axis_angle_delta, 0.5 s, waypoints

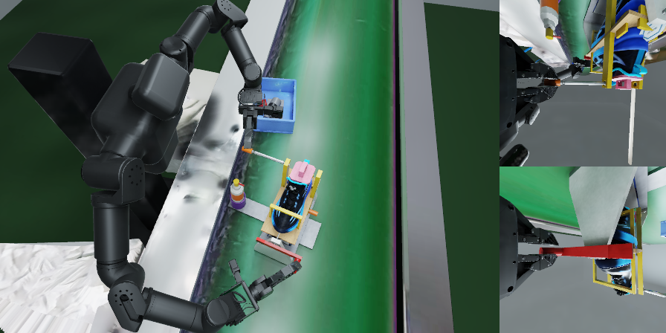R 530 -250 173, 72 69 0, -1 0 100, 20. L 284 80 312, 17 -99 1, -1 1 100, 18. Camera 441 -513 1197, -13 50 -86, 97 24 -1

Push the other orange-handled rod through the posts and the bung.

right position: 0.0 0.0 0.0; rotation: 0.38 -0.91 0.15 0.1; gripper: 0.0
left position: 7.3 -1.5 0.1; rotation: 0.74 0.07 0.66 0.7; gripper: 0.0
